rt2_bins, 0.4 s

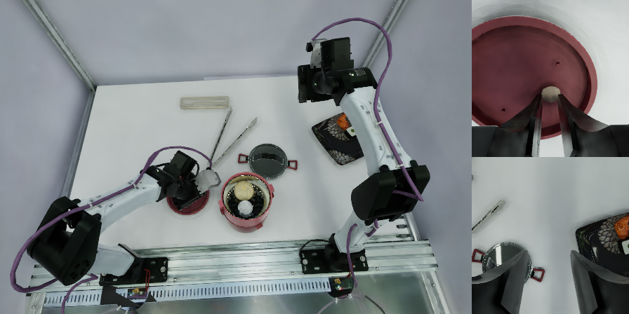R 451 -251 252, 69 9 -72, 12 -99 -1, 51. L 210 146 20, 13 -30 -94, -92 -38 -1, 20. Camera -86 -7 876, 47 -2 -88, -5 -100 -1

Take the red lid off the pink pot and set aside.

0 128 128 128 128 128 128 109 128 128 128 127 128 128 154
